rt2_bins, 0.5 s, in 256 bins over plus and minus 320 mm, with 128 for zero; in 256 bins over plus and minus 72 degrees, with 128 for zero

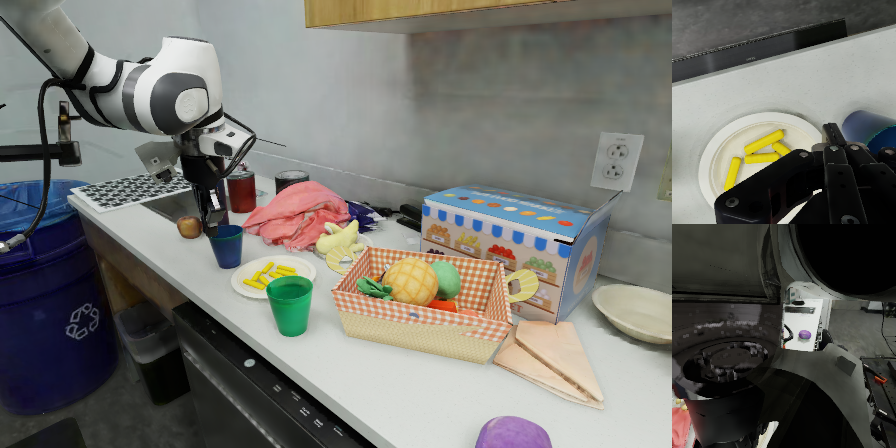R 492 340 129, 2 16 -99, 17 97 16, 0. Camera 189 -360 432, 62 68 -38, 73 -68 -3

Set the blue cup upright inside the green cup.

0 152 139 127 128 127 157 168
